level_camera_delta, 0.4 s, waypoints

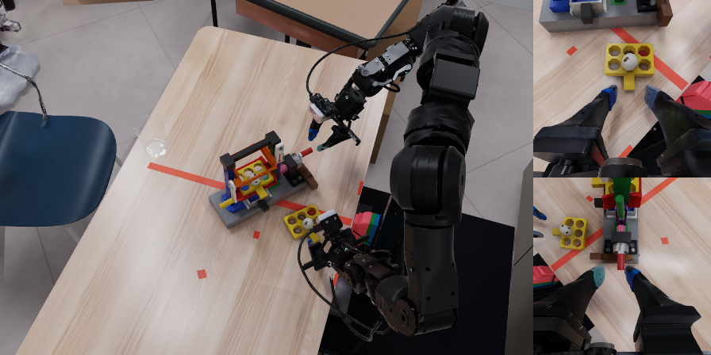R 121 1037 768, -56 76 -34, -53 -2 85, 31. L 125 1114 549, -35 64 69, 89 0 45, 38. Camera 1151, 0 84 54, 100 0 0

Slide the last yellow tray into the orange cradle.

R503507512500500499499 L500501499500500500501
